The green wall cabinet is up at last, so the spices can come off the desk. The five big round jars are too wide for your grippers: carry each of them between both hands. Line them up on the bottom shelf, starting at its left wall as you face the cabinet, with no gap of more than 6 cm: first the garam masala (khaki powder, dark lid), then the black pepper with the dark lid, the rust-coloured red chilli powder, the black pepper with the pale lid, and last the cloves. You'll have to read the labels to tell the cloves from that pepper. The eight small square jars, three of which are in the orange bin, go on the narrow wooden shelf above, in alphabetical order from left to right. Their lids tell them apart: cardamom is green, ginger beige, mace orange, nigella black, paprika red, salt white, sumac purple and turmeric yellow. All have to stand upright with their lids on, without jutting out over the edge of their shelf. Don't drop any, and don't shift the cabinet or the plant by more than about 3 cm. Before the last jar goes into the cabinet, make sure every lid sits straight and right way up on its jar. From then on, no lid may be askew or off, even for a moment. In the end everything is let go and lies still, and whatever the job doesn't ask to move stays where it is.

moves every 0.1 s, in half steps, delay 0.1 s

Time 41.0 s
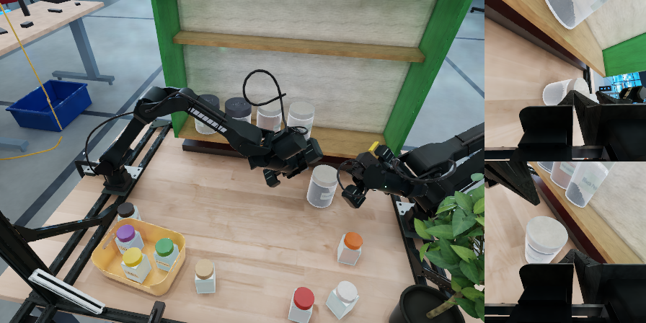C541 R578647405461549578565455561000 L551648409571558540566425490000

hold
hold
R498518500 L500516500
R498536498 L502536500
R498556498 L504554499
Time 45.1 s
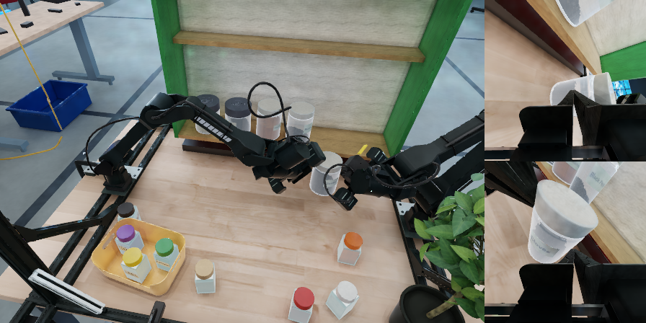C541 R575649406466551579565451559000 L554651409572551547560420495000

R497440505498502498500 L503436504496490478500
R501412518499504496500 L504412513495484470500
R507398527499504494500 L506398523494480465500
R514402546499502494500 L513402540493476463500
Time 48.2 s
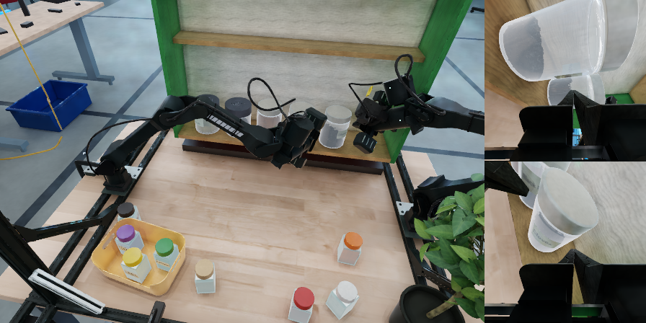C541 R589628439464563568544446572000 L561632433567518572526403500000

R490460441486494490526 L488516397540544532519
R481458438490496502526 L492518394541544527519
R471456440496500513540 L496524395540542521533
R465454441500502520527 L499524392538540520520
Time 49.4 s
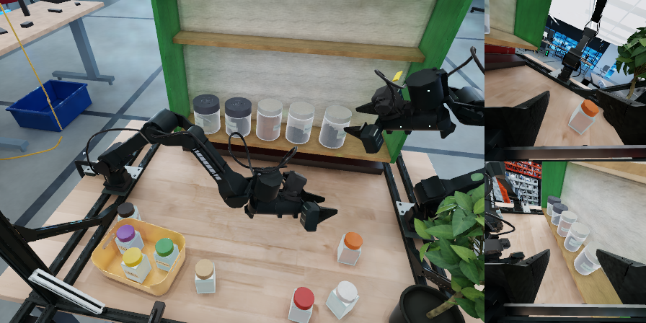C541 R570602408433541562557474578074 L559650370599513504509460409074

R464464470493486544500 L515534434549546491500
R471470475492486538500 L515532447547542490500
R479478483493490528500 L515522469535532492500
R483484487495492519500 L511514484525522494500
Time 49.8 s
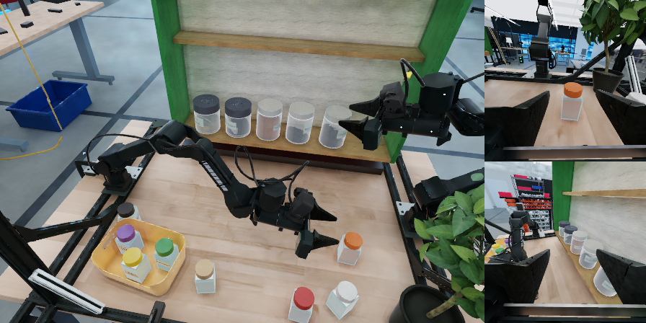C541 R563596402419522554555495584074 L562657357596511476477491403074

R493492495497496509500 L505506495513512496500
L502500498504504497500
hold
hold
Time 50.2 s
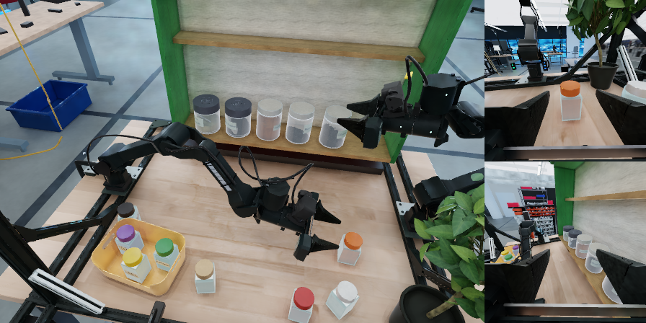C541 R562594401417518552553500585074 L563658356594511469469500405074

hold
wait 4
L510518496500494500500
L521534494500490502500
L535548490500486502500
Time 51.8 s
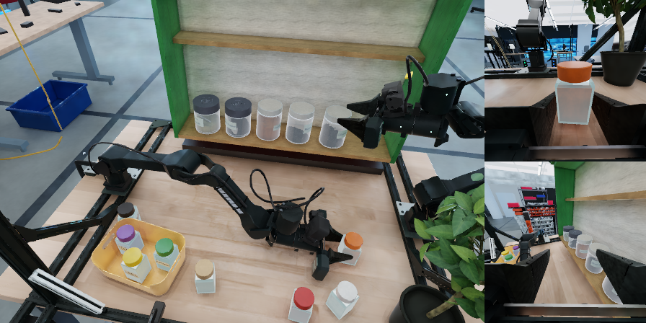C541 R562594401416518552553500585074 L573671353598511482482500402045

L500500500500500500482
hold
R492504491500498498500 L500486500
R484508480497496494500 L502476500
R472516468496494490500 L492458512499504496490
R464522460496492489500 L480450526498510490490
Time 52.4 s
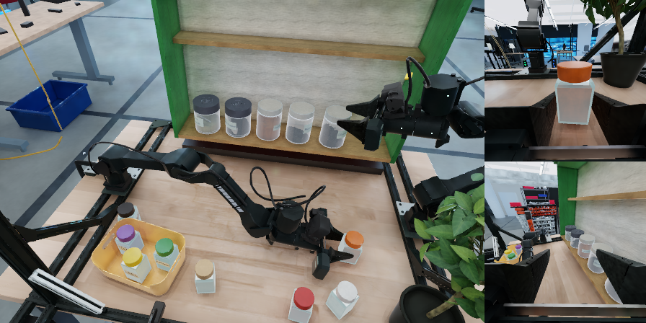C541 R560594398415520550551500586074 L573669354598511482481500402045

R459528450496490487500 L462444551498510488490
R457528449493490485500 L451438569498504490490
R454526447493490485500 L443438579497498494490
R452528445496490487500 L443436581497494496490
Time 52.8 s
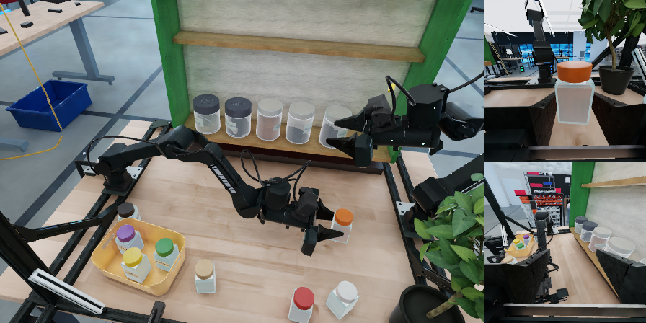C541 R552601389415530543544497590074 L565657365597505477477499403045

R452532444496490487500 L443438579500492498490
R450532444496492487500 L443438579500490498490
R448532444496492487500 L443436579498488498490
R448532444496492487500 L444434577498486500490
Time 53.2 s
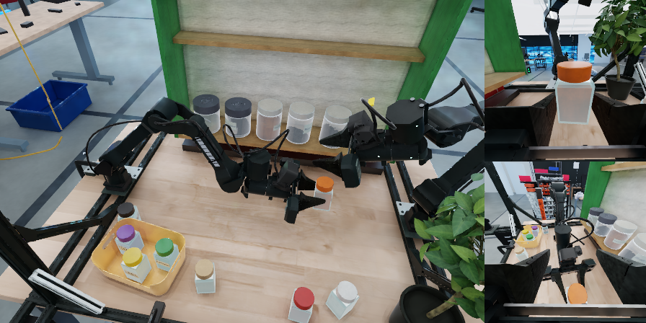C541 R542607377416540536538496592074 L554644381599503483483499401045

R448532444496492487500 L444432575500482500490
R446534445496492487500 L444432575500480500490
R446536445496492489500 L446430576498478502490
R446536447496494489500 L448428574498478502490
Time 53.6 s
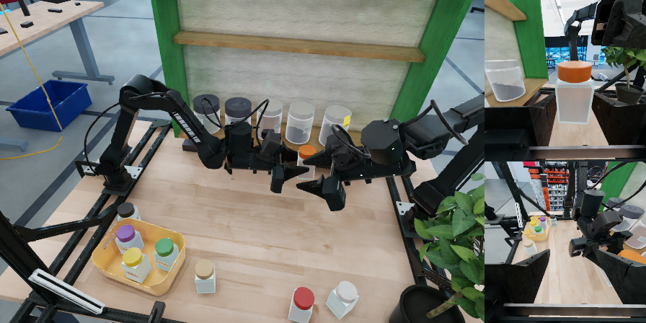C541 R532614366418549531533495594074 L544629396600503495495498400045

R446538448496494489500 L450426572498476502490
R446536448496494490500 L450424572500474502490
R444538449496494490500 L449422570499470504490
R442538449496496490500 L449420570499468504490
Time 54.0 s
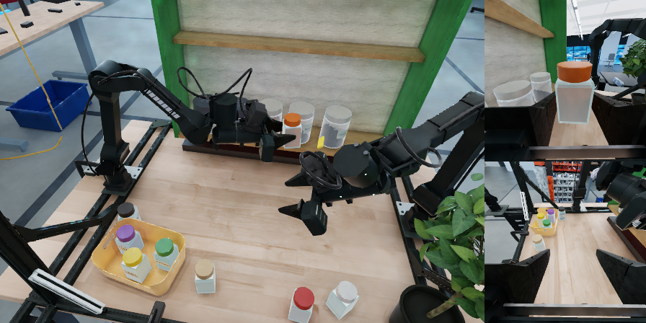C541 R521622356421556526528495596074 L534614410599505512513498401045

R443538451494496491500 L451416569498466502490
R443540453496496490500 L455414567498466502490
R443542455496494490500 L454412565498462502490
R444542457496494490500 L454410565498460502490
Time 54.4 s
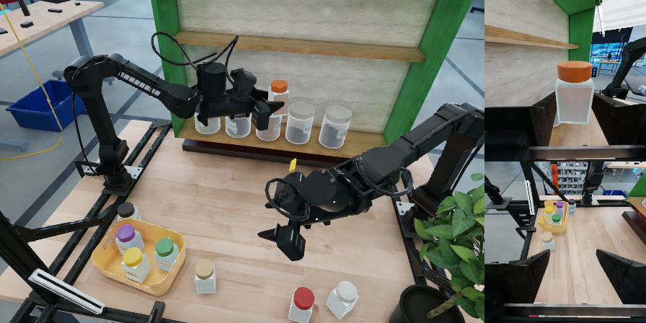C541 R510630346425562523525496597074 L526597424593507535536499407045

R442544459495496493500 L456408564498454502490
R440544460497496492500 L458406562496452503490
R441546466497494492500 L458408564496442503490
R442546468495494495500 L462408563498436502490
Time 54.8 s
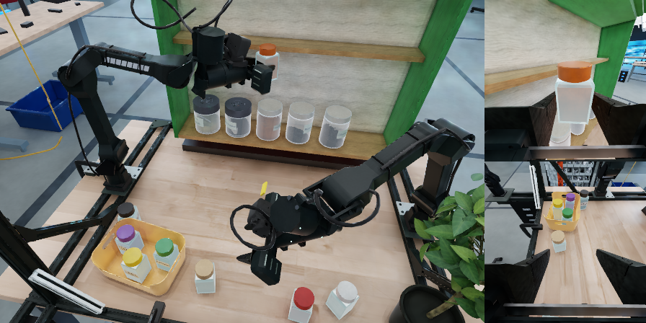C541 R498639338428566518522497598074 L518578437577509563564499423045

R447542477495496495500 L469422556500434502490
R454536484495496497500 L474436549500434500490
R468528493 L486464535500446500490
R477520498498496498500 L490480526502460500490
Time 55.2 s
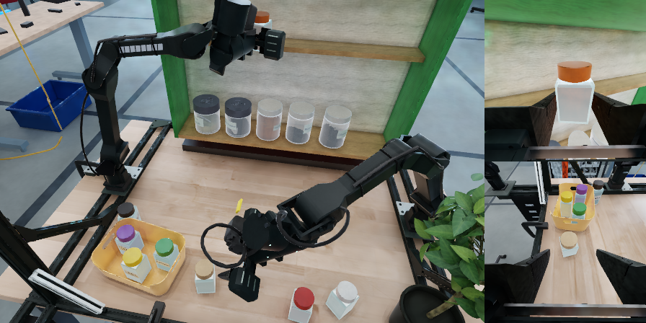C541 R489647334429569514519500598074 L513563448542508590591500458045

R487508498 L498494511502480500490
R496504499 L500498502500494500490
R498502502
hold
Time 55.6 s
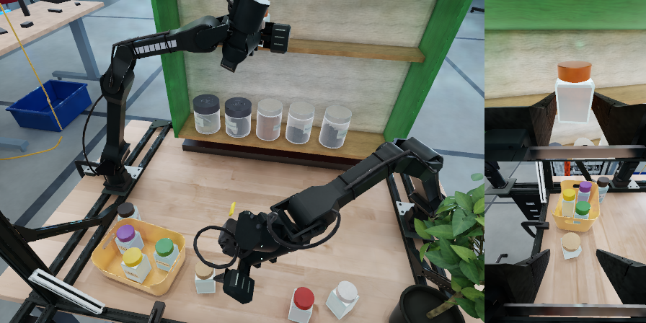C541 R487649334430570512517501598074 L512562451530507595595501470045

hold
hold
L503500520500498500490
L505500538500494500490
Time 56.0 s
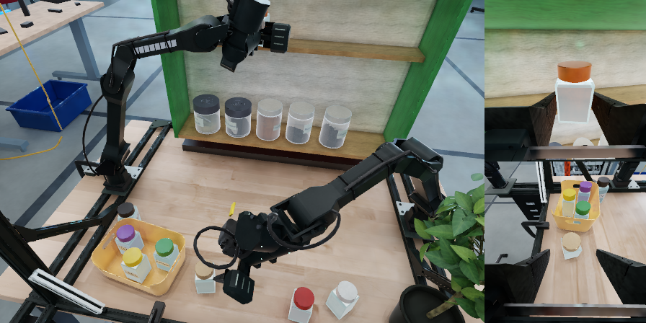C541 R487649334430570512517501598074 L513562451530507595595500470045

L508500556500492500490
L509502561500492500490
L509506553500494500490
L507510541500494500490
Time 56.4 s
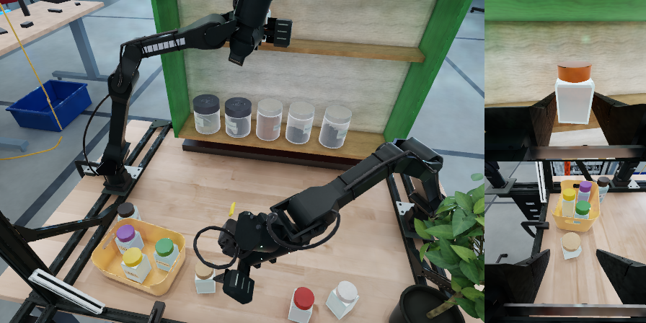C541 R487650334430570512517501598074 L514562462525507597597500475045

L503512520
L501514508
L498510502500500500514
L498504502500500500511
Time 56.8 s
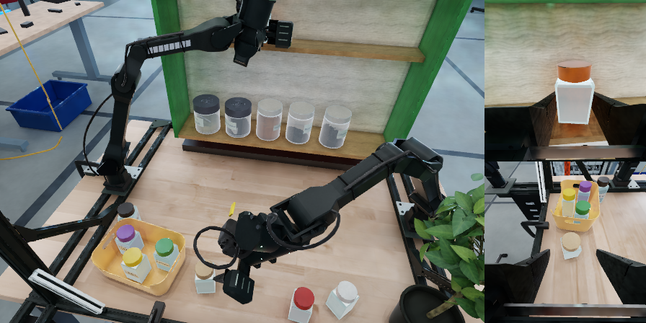C541 R487650334430570512517501598074 L515565466523508597597500477046

L500502500500500502509
hold
hold
hold
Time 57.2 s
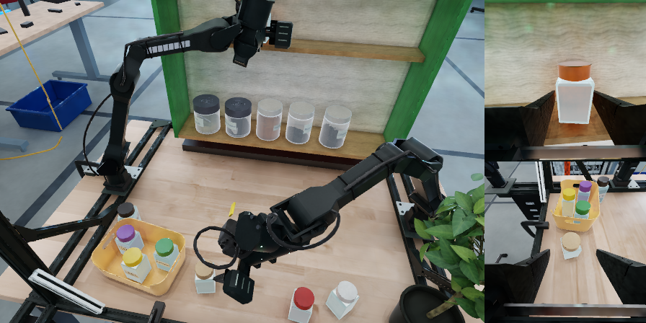C541 R487650334430570512517501598074 L515565466523507597597500477056

hold
R492506499 L497500484
R482512503 L493498471
R470522505500496500500 L491498461500504500500
R463530507500494500500 L489496459500506498500
R463532507 L483506448496526501500
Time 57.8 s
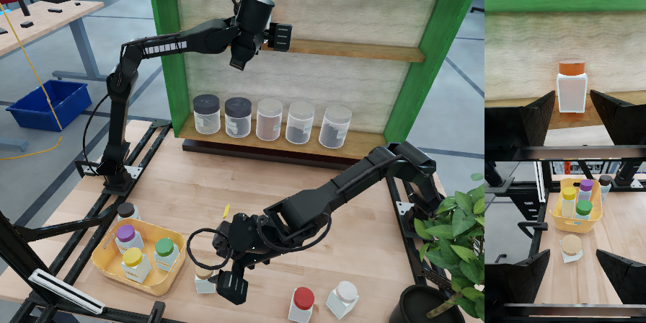C541 R483653335430570511516500599074 L514565460525507597597501475056

R467528506500496502500 L475512437494542503500
R476522502 L461528428492556503506
R482512501 L448542422493562505506
R490506500500498500460 L440554425493562505512
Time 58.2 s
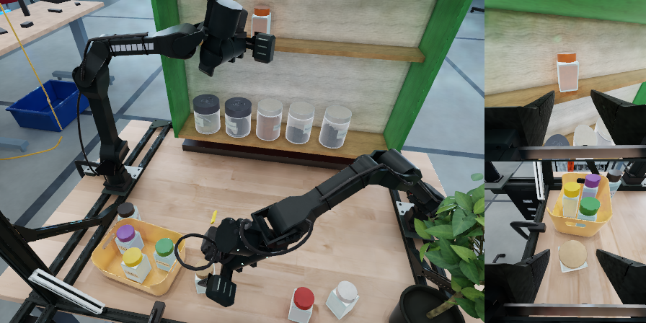C541 R477659336429570510514500599074 L507568447552512585585501448059

R496502499500498500460 L437560430495558507509
R500500500500500500465 L432562437499552504510
R500500498500500500484 L430562439499550504506
R500500500500500500484 L433566443500548502500
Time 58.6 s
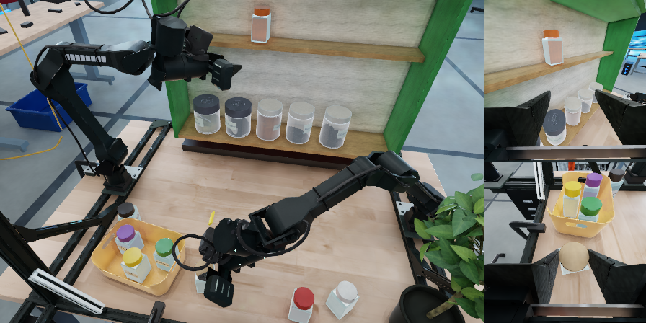C541 R476659336429570509513500599043 L493580433580518558559501419072

R500500500500500500484 L433566445500546502500
L438562450500542500500
L443554455500538500500
L458542467502528500500
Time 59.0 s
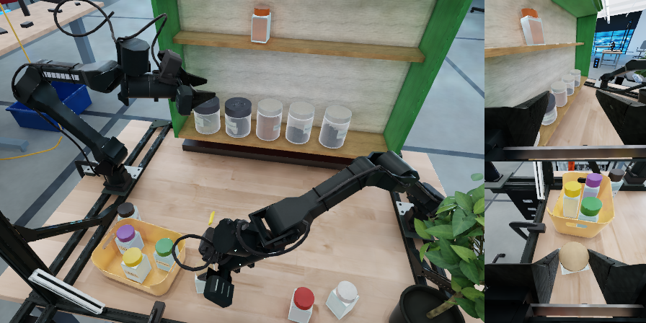C541 R476659336429570509513500599043 L479592422593519531531500405074

L472530477502520500500
L486514490500510500500
L495504497
hold
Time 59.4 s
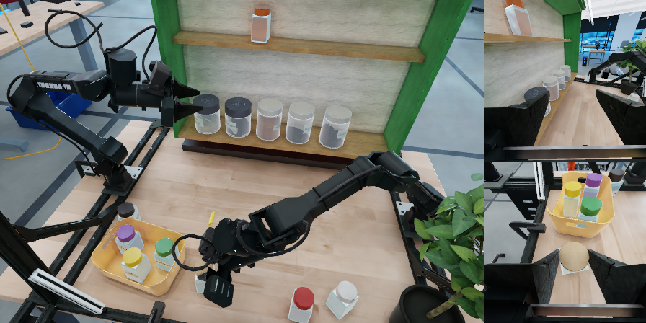C541 R476659336429570509513500599043 L474597418596519519520500402074

hold
hold
R500488500 L505500493
R498476498 L512502486500502498500
R503452506499494494490 L522508474497504496500
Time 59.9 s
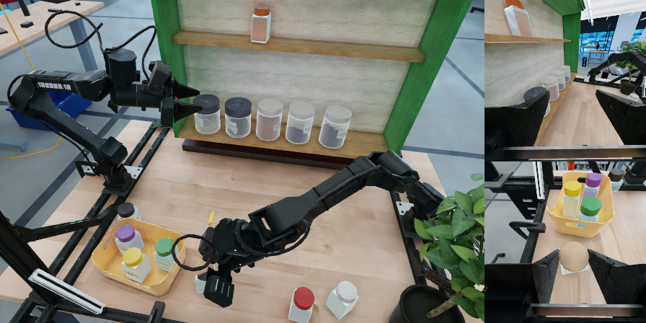C541 R476659336429570510513500599043 L474597417596518519519500402074

R510434512498488488490 L529514467497504494500
R527422536500484486490 L532514460497500494500
R539420550500482488490 L531516458497498494500
R550428564502482489490 L533516454497496492500
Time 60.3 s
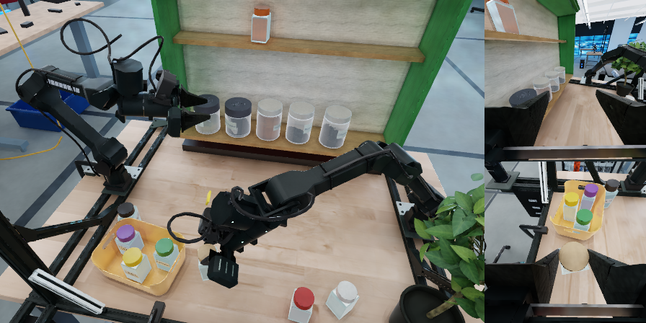C541 R479646340435576503505500600043 L480600410597516517518499402074

R552436568500484490490 L534518453499494492500
R555444572501484492490 L536518453499490494500
R555444574501486496490 L536520451499488494500
R556448576502486498490 L541520454501486494500
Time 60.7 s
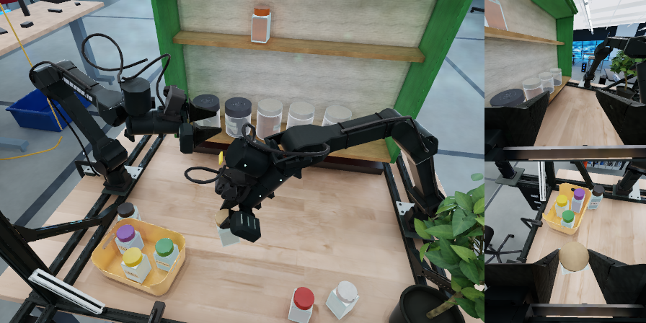C541 R489632354440580496494501600043 L487603400597511522522497403074

R556448577502486500490 L543520458501484492500
R556448577500488502490 L544516472503482493500
R554448578500488502490 L541514481503482495500
R552446578501488504490 L537508493506484499500
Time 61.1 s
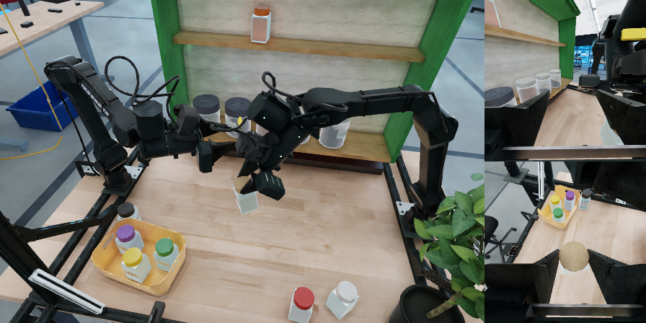C541 R500622370440580491486501599043 L496607393594506533533497406074

R548446579501490506490 L535508500506486501500
R544442578499490508490 L527504503504490501500
R542438578500490510490 L519500505502492500500
R533436573498492513490 L509500503
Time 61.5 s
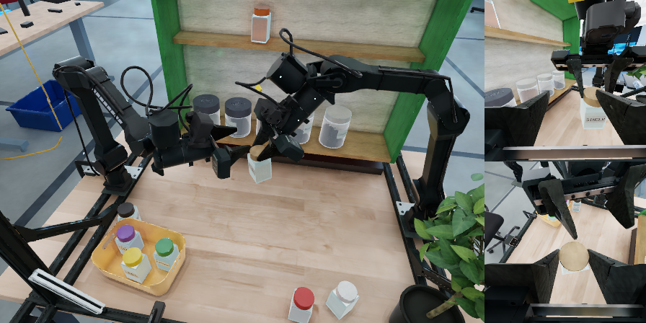C541 R509610386438577485479501598043 L502609393591504541541500409074

R526436567498494514490
R514450544500496512490
R507464527500496510490
R500480512
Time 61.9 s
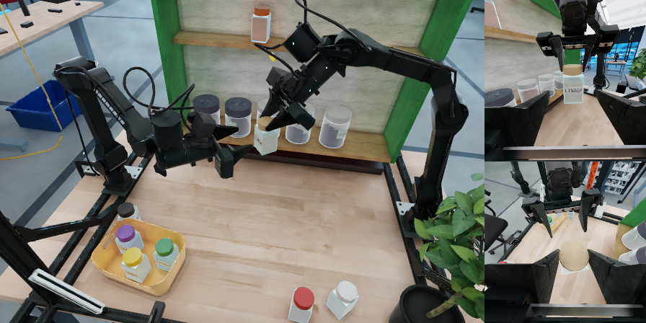C541 R513599397432571482475501597043 L503609393591504542542500409074

R499494506
hold
hold
hold
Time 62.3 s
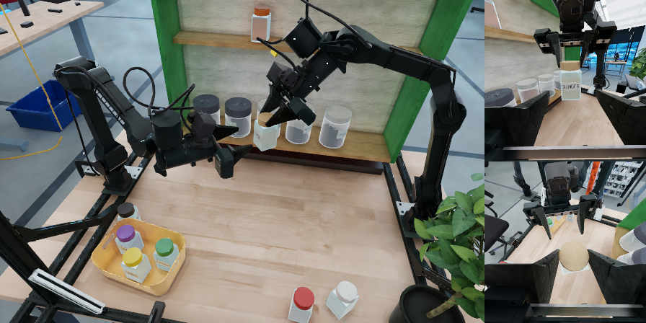C541 R513598399431570481474501597043 L503609393591504542542500409074

L518500509
L536504518
L549502524
L553500523
L547500522
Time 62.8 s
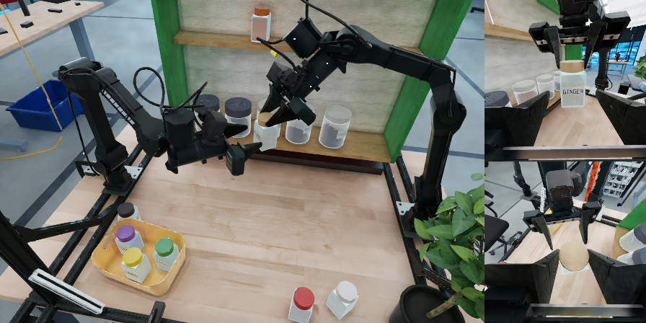C541 R513598399431570481474501597043 L510609397590505543543500410074

L538500518
L522500508502502500460
L509498503502502500460
L502500500500500500464
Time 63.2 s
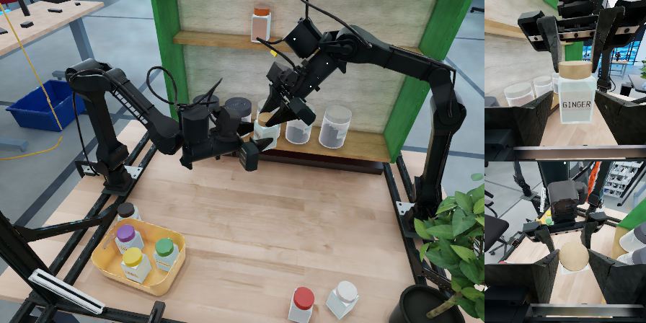C541 R513598399431569481474501597043 L517610400591504542542501409054

L500502500500500500483
L500498498500500498483
L500502500500500500483
hold
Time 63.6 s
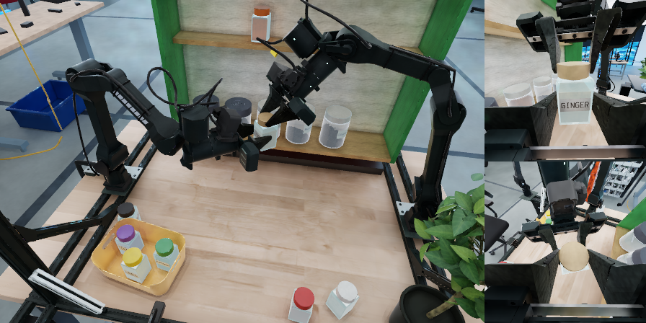C541 R513598399431570481474501597043 L517610400591504542542500409044

hold
hold
R500500498500500500524
R500498498500500500524
